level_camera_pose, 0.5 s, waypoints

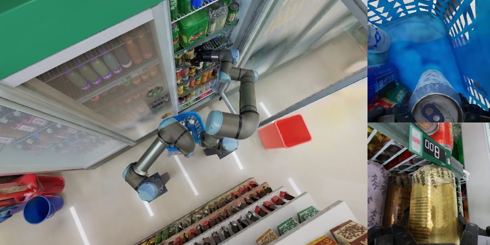R 25 1094 678, -91 34 22, -23 1 -97, 66. L -25 1768 237, -5 100 -3, 0 -3 -100, 66. Camera 2397, 0 98 21, 100 0 0
R506774419409534522477501403066 L494942309495600497500497400066

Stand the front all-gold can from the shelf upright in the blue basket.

R509773414409534523476500403026 L493950309494600496500496400026
